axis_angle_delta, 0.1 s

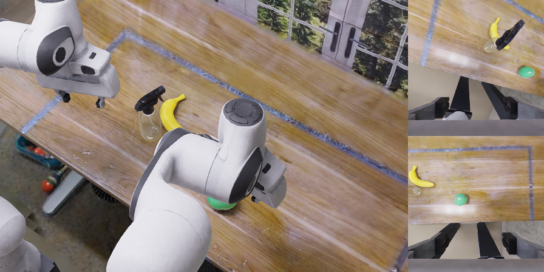R 369 -158 301, 1 -2 -100, -3 -100 2, 74. L 364 277 274, -15 -20 -97, 30 -94 14, 78. Camera -155 -428 1438, 44 30 -85, 57 -82 0

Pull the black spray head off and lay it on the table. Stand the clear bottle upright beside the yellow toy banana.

right position: 1.1 3.0 -0.5; rotation: 0.16 -0.26 -0.95 1.0; gripper: 7.3
left position: 0.9 0.9 -1.2; rotation: -0.56 0.43 0.70 6.8
